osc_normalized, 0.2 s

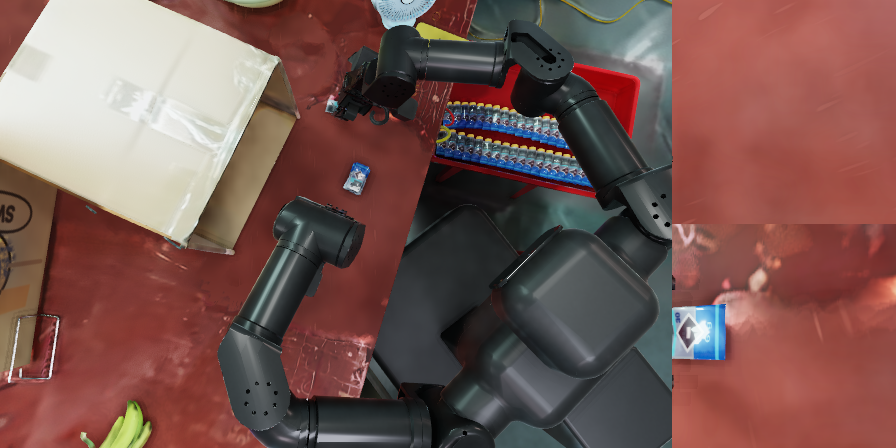R 582 -117 33, 33 19 -93, -50 87 0, 46. L 375 115 126, 6 -13 -99, 92 39 0, 45. Camera 298 182 1181, 7 -7 -100, -70 -71 0

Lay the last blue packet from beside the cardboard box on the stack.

[0.013, -0.001, -0.048, 0.005, -0.005, 0.013, 0.12, 0.000, 0.000, 0.000, 0.000, 0.000, 0.000, 0.11]
